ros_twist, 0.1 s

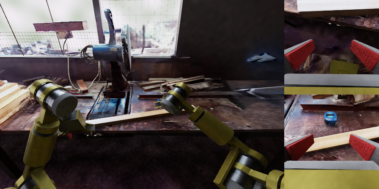R 722 -143 70, 68 1 -73, 2 -100 0, 83. L 502 293 64, 37 7 -93, 18 -98 0, 83. Base. Camera 53 1 568, 85 0 -52, 0 -100 0

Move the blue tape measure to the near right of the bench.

right_twist: {linear: {x: 0.000, y: 0.000, z: 0.000}, angular: {x: 0.00, y: 0.00, z: 0.00}}
right_gripper: {position: 0.083}
left_twist: {linear: {x: 0.000, y: 0.000, z: 0.000}, angular: {x: 0.00, y: 0.00, z: 0.00}}
left_gripper: {position: 0.083}
cmd_vel: {linear: {x: 0.050, y: 0.004}, angular: {z: 0.00}}
